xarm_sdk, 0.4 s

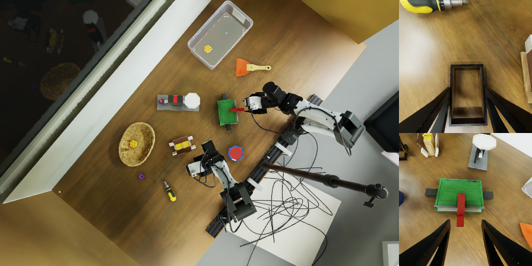R 271 -151 104, 53 50 -68, 73 -68 7, 49. L 266 239 21, 27 51 -82, 87 -48 -1, 53. Camera 314 157 1424, 4 -5 -100, -77 -64 0
right.set_servo_cartesian([270.5, -151.4, 103.5, 173.8, -46.7, 51.7])
right.set_gripper_position(452)
left.set_servo_cartesian([265.9, 239.1, 21.1, -179.5, -35.1, 60.8])
left.set_gripper_position(486)

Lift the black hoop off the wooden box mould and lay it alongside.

right.set_servo_cartesian([270.4, -151.2, 103.6, 173.8, -46.8, 51.7])
right.set_gripper_position(454)
left.set_servo_cartesian([266.0, 239.2, 21.2, -179.6, -35.2, 60.8])
left.set_gripper_position(639)
